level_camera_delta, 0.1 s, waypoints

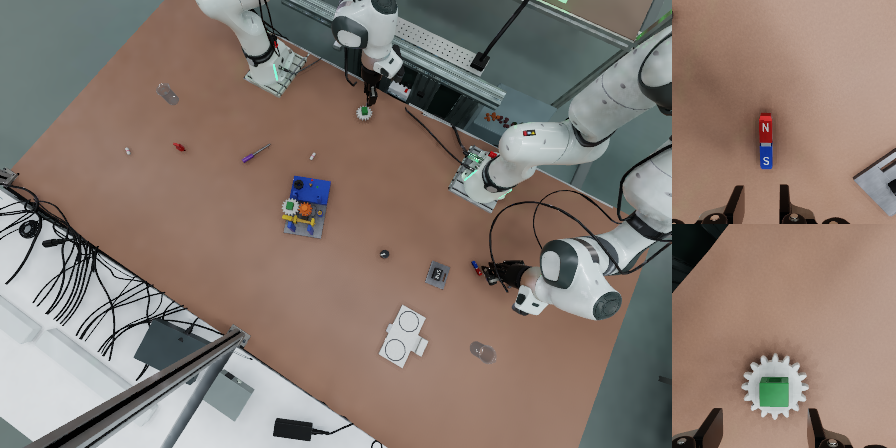R 122 863 679, 1 100 1, 13 1 -99, 60. L 534 886 17, -11 97 23, -91 0 -42, 27. Camera 971, 0 98 19, 100 1 0

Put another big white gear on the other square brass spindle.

R495525500500501500499 L500500500500501500500
